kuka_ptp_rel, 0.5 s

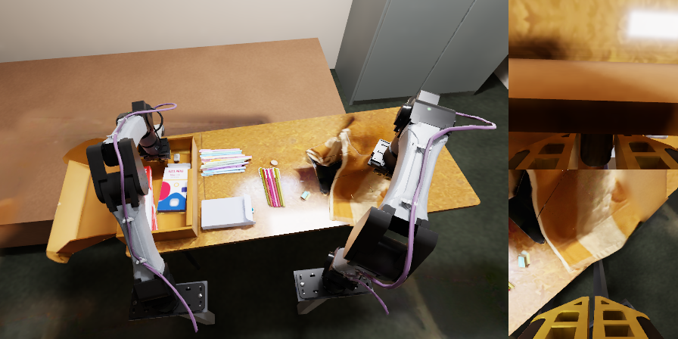R joints -33 80 85 -86 1 7, 209 -368 238, 12 -10 -99, -64 -77 0, 0. L joints 7 131 104 -53 1 3, 476 282 35, 17 0 -99, 6 -100 1, 20. Camera -128 -14 854, 53 -3 -85, -10 -99 -2

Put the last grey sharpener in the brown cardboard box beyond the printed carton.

L: PTP_REL {A1 -0.02, A2 0.48, A3 -1.61, A4 2.21, A5 -0.08, A6 0.08}
L: GRIP(16.1)
